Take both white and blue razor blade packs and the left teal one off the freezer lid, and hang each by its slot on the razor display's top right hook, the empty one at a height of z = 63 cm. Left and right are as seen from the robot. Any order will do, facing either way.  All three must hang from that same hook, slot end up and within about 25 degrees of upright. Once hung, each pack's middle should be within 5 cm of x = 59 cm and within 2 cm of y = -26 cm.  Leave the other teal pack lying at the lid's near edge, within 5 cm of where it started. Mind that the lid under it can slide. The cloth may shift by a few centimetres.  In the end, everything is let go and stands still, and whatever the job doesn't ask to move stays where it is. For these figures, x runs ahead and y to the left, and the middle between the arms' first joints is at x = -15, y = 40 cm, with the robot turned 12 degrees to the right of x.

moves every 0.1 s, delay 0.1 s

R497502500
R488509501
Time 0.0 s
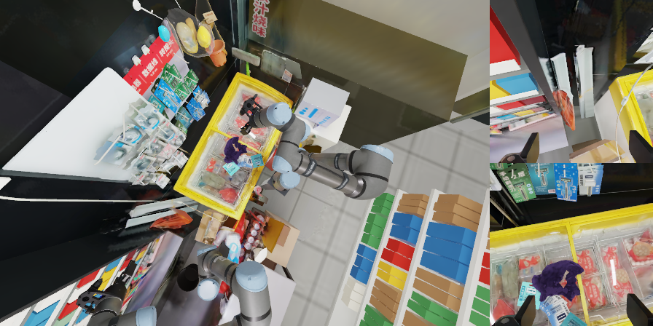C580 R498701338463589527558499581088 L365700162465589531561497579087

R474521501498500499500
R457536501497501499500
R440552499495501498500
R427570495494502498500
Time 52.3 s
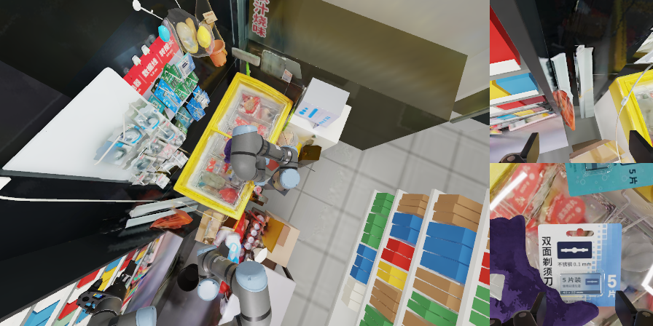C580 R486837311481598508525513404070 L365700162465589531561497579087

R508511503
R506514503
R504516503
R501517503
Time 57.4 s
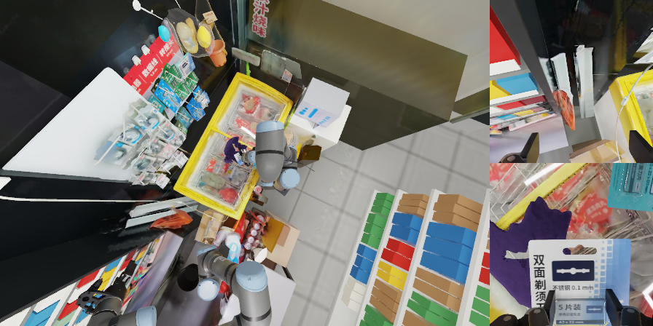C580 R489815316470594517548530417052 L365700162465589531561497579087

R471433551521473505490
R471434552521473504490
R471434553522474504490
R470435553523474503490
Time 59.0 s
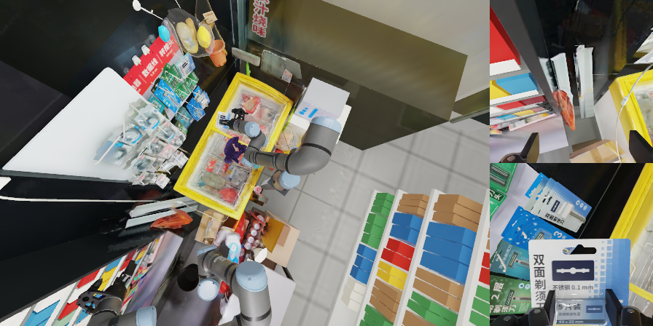C580 R458755366438565544576562517052 L365700162465589531561497579087

R467439555530483497490
R467439555531484497490
R467438554531484496490
R467438554532485496490
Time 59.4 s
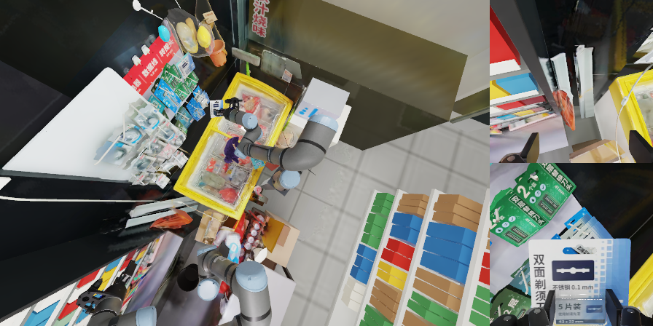C580 R449741379432554549573554543052 L365700162465589531561497579087

R467437553532486495490
R466437552532487495490
R466436551532488495490
R466435549533489495490
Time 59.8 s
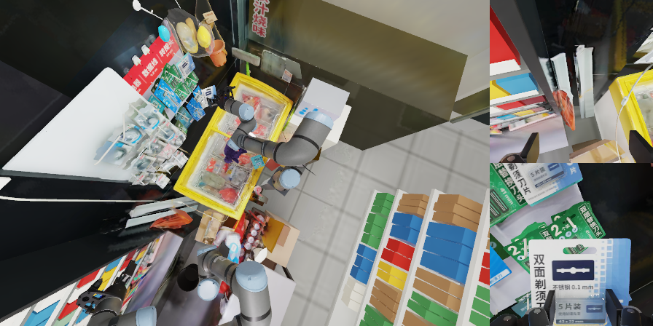C580 R441726392427543553568537563052 L365700162465589531561497579087

R465434548533490495490
R467436543532491495490
R468438539530492495490
R474447531523495496490
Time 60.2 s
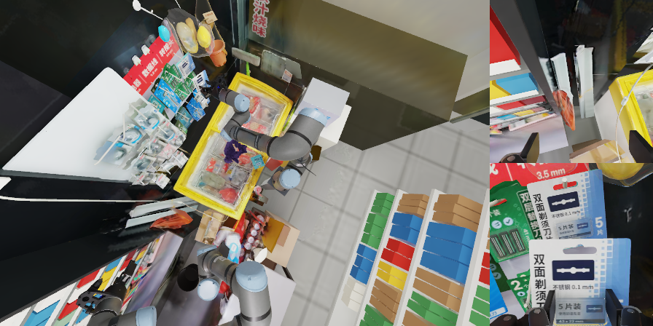C580 R432710403423530557563516576052 L365700162465589531561497579087

R479455524516496497490
R486469516510498498490
R491481509505499499490
R495490505
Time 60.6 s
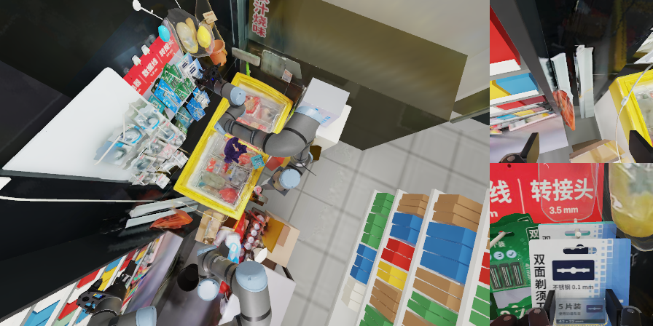C580 R427699410422523558560502580052 L365700162465589531561497579087

R498495502
R499498501
hold
hold
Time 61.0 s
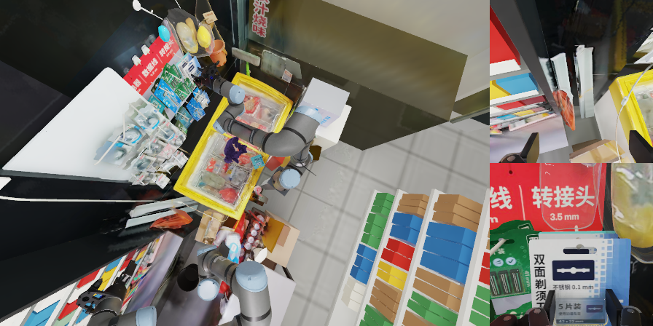C580 R426697410422522558560501580052 L365700162465589531561497579087

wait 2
R500500501
R499500501
R498499502
R498499502
R498500502
R498500502
R497500502
R498500502
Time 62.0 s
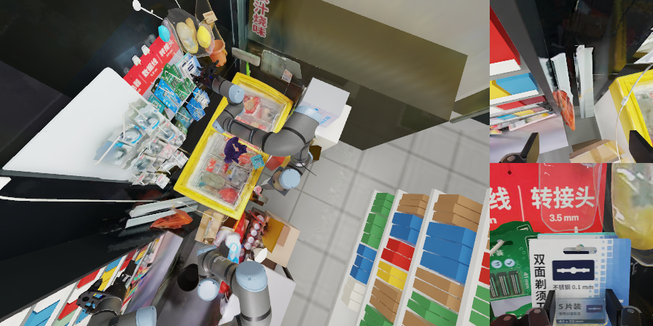C580 R425697411422522558560500580052 L365700162465589531561497579087

R497500502
R497500502
R497500502
R497500502
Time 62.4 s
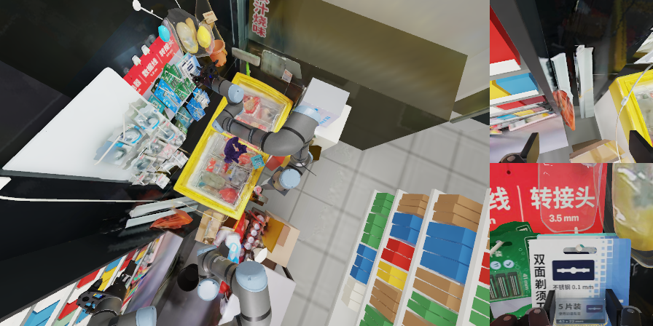C580 R424697411422522558560500580052 L365700162465589531561497579087

R497500502
R497501502
R497501502
R498501502
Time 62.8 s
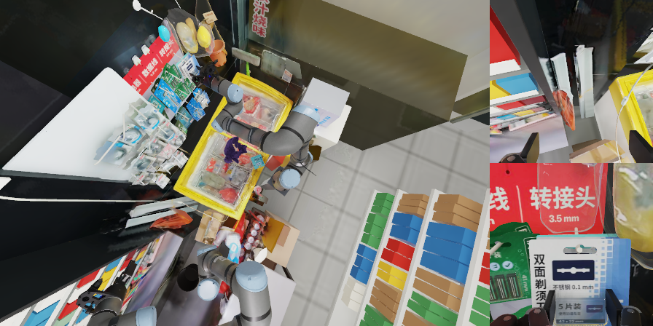C580 R424697412422522558560500580052 L365700162465589531561497579087

R498501502
R498502502
R498502502
R497502502
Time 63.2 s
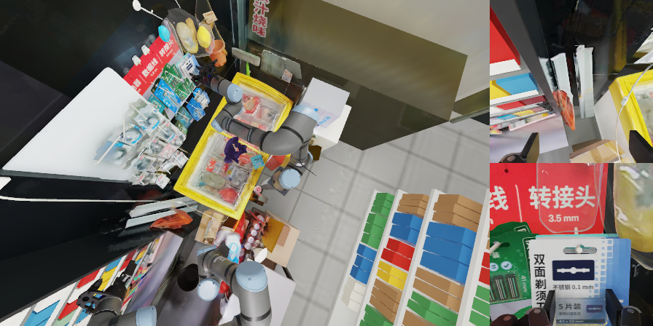C580 R423698413422522558560500580052 L365700162465589531561497579087

R497502502
R497502502
R497501502
R497501502
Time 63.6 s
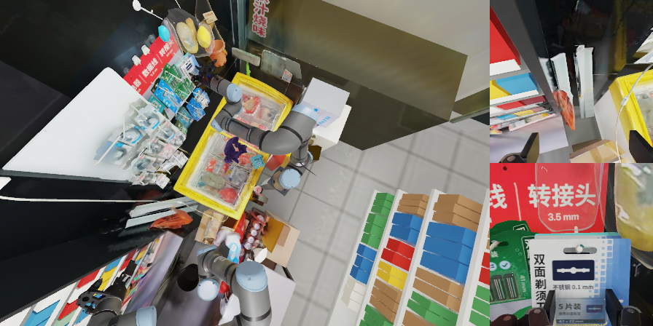C580 R422698413422523558560500580052 L365700162465589531561497579087

R497501502
R497501502
R497501502
R497501502
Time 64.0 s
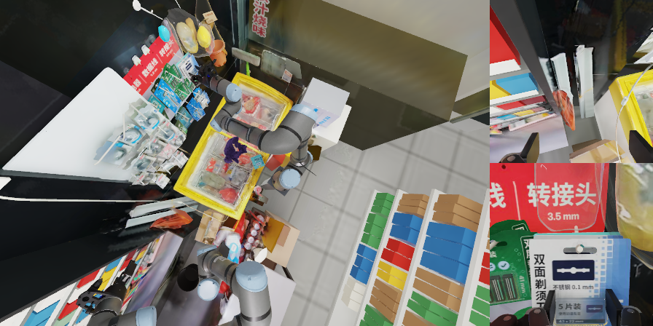C580 R422699414422523558560500580052 L365700162465589531561497579087

R498501501
R498501501
R498500502
R497500502
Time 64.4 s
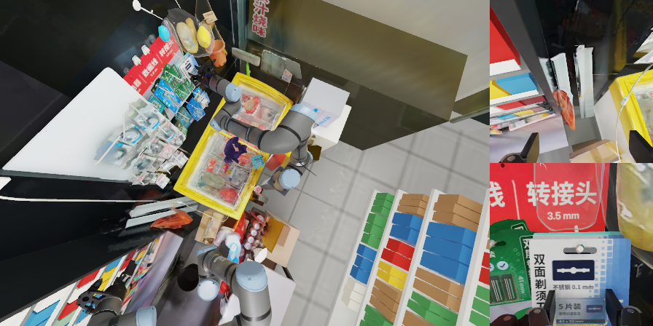C580 R421699414422523558560500580052 L365700162465589531561497579087

R497500502
R497500502
R497500502
R498500502
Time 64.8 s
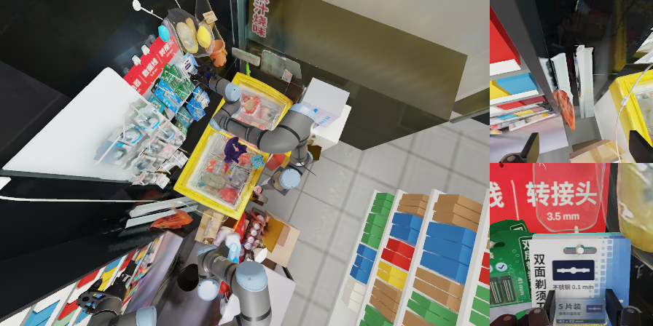C580 R420699414422522558560500580052 L365700162465589531561497579087

R498500501
hold
hold
hold
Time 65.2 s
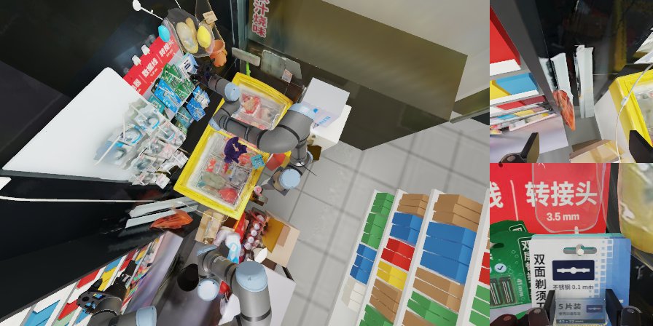C580 R420699415422522558560500580052 L365700162465589531561497579087

hold
R500501500500500500518
R500501500500500500518
R500501500500500500518
R500500500500500500518
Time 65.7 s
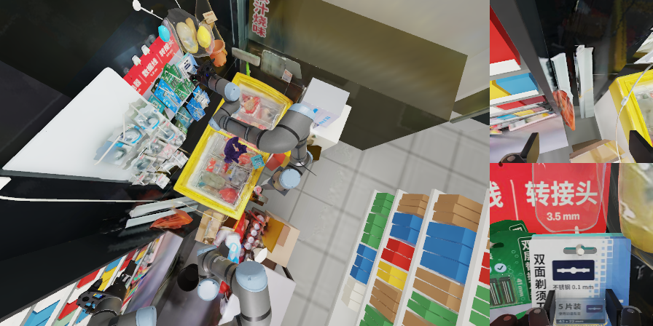C580 R420699415422522558560500580053 L365700162465589531561497579087

R500500500500500500516
hold
hold
hold
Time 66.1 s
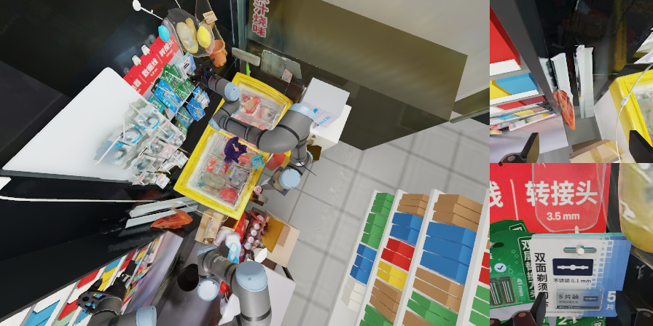C580 R420699415422522558560500580070 L365700162465589531561497579087

hold
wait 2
R506500495
R521502484
R542505467
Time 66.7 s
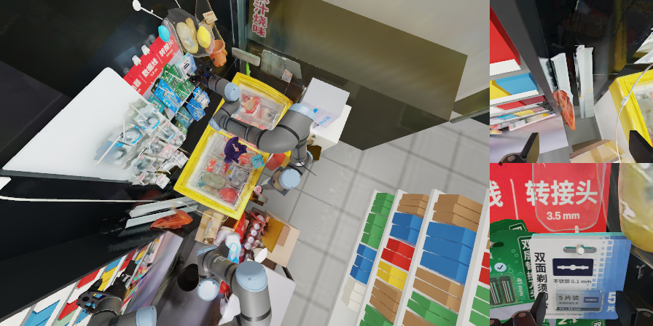C580 R420700415422523558560500580070 L365700162465589531561497579087

R564507451
R578511440
R581513438
R569513447
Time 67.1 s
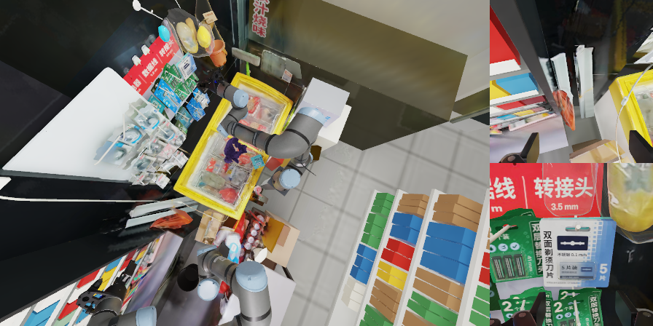C580 R433701405422523558560500580070 L365700162465589531561497579087

R549509463
R530506477
R516502488
R508500494
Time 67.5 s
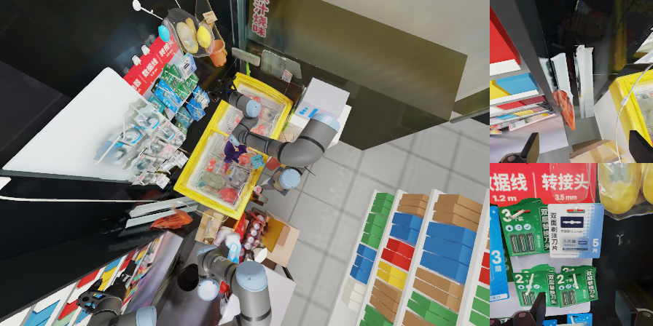C580 R446704395422523558560500580070 L365700162465589531561497579087

R504499497
R502499498
hold
hold
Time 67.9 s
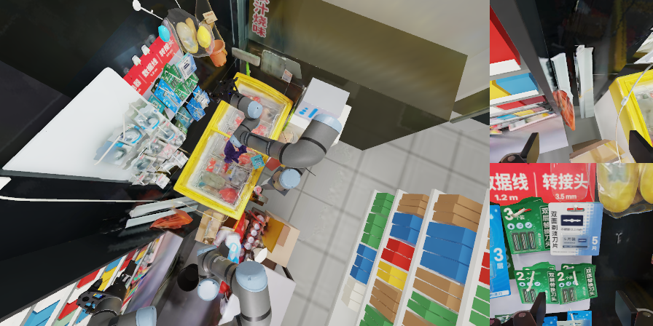C580 R448704394422523558560500580070 L365700162465589531561497579087

hold
hold
hold
hold
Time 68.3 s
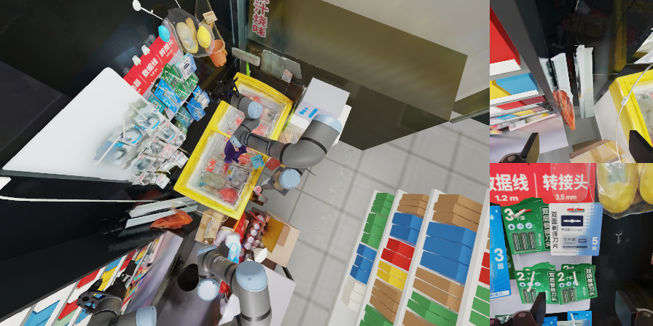C580 R448704394422522558560500580070 L365700162465589531561497579087

hold
hold
hold
hold
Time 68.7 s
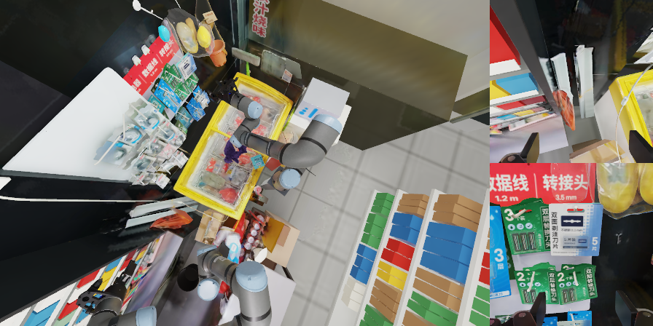C580 R448704394422522558560500580070 L365700162465589531561497579087

hold
hold
hold
hold
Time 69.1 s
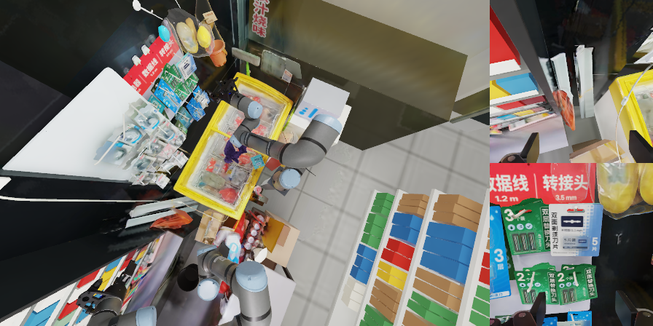C580 R448704394422522558560500580070 L365700162465589531561497579087

done
